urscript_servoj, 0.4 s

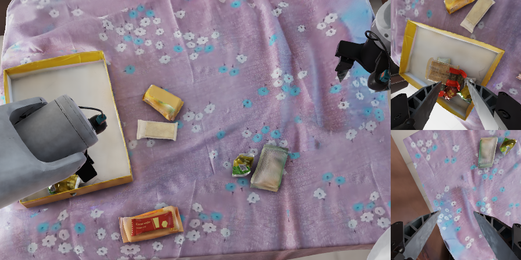R joints 54 -63 -121 -105 6 -32 4, 294 -444 157, 0 0 -100, 71 71 0, 65. L joints -17 -63 44 -106 -84 51 10, 433 106 110, 35 7 -94, -92 -19 -35, 50. Camera 100 2 825, 34 -17 -93, -44 -90 0
servoj([0.9469, -1.1007, -2.1059, -1.8269, 0.1089, -0.5556, 0.0766]) # right
rq_move(53) # right
servoj([-0.2996, -1.0986, 0.7603, -1.8455, -1.4598, 0.8944, 0.1710]) # left
rq_move(102) # left

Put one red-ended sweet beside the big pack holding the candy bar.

servoj([-0.3447, -1.1095, 0.8237, -1.8431, -1.4795, 0.8399, 0.1640]) # left
rq_move(98) # left
